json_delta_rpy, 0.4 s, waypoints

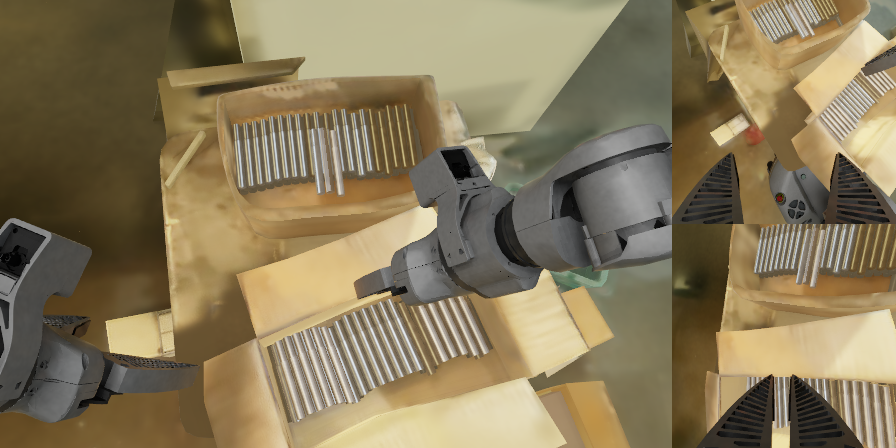R 507 -91 866, 5 41 -91, 21 -90 -39, 19. L 450 160 936, 11 -24 -96, -46 -87 17, 119. Base. Camera 375 -14 1508, 31 -6 -95, -10 -99 3

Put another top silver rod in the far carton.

{"right": {"position": {"x": -78.7, "y": 5.8, "z": -32.2}, "rotation": {"roll": 3.5, "pitch": 5.2, "yaw": 4.9}, "grip": 0.15}, "left": {"position": {"x": 0.1, "y": 0.0, "z": -0.2}}, "base": {"forward": -0.1, "left": 0.0, "turn_left": 0.0}}
